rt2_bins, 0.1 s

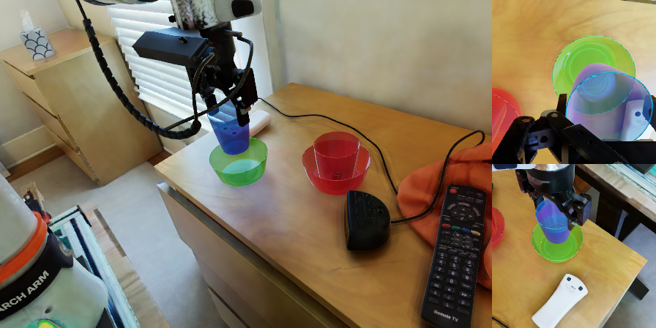R 379 72 134, 0 0 -100, -18 98 0, 77. Camera 124 -399 431, 39 69 -61, 78 -60 -17

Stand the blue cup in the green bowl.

0 128 128 126 128 128 128 147
